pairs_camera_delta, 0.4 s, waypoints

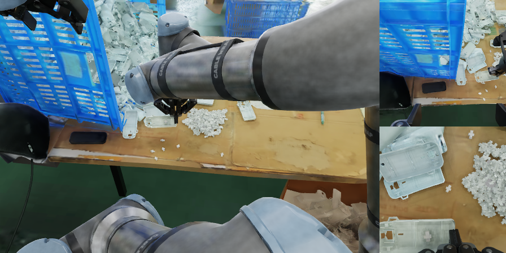R -42 -24 903, -1 69 72, 100 -4 5, 2. L -250 -186 557, 2 25 97, 99 11 -5, 88. Camera 714, 1 -69 -72

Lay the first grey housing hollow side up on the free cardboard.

R: position x=+144 y=+7 z=+16 rotation rx=-0.2 ry=+2.5 rz=+2.5 grip=-1
